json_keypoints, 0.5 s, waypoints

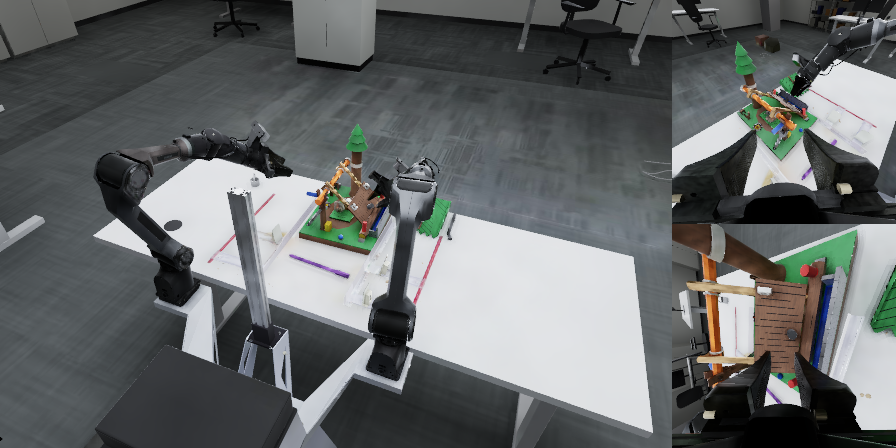R 472 -100 124, 13 66 -74, 11 -75 -65, 30. L 322 132 278, 63 -58 -52, -68 -73 0, 59. Camera -614 -423 926, 72 31 -62, 38 -92 -1
{"right": {"points": [455.9, -178.7, 213.2, 469.0, -80.8, 140.6, 474.6, -118.4, 108.1]}, "left": {"points": [246.4, 201.3, 340.9, 294.8, 102.8, 278.2, 348.8, 161.2, 278.5]}}

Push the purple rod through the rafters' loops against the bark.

{"right": {"points": [350.0, -97.3, 254.4, 325.1, -38.5, 148.9, 364.5, -76.6, 133.7]}, "left": {"points": [246.5, 201.3, 340.9, 294.7, 102.6, 278.2, 348.9, 161.2, 278.5]}}
